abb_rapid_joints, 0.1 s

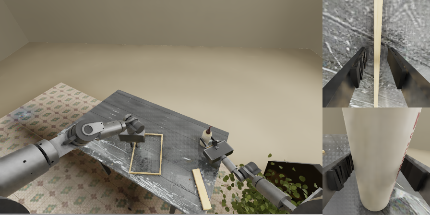R joints 106 -66 -110 -42 7 -28 13, 640 -311 78, 91 41 -12, 41 -91 4, 61. L joints 24 100 -126 14 52 61 -40, 616 187 13, 0 0 -100, -5 -100 0, 31. Torso joints 228. Base. Camera 61 0 986, 69 0 -72, 0 -100 0
T_ROB_R: MoveAbsJ [105.6,-66.4,-110.1,-41.7,7.3,-27.7,12.8], vmax, fine, tool0;
T_ROB_R: g_MoveTo 60.9;
T_ROB_L: MoveAbsJ [23.6,100.2,-125.8,14.5,52.3,61.1,-40.4], vmax, fine, tool0;
T_ROB_L: g_MoveTo 30.5;
Set_torso [228.3];
Set_base [0.0,0.0,0.0];

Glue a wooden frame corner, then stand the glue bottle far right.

T_ROB_R: MoveAbsJ [105.6,-66.4,-110.1,-41.6,7.3,-27.8,12.7], vmax, fine, tool0;
T_ROB_R: g_MoveTo 96.0;
T_ROB_L: g_MoveTo 50.2;
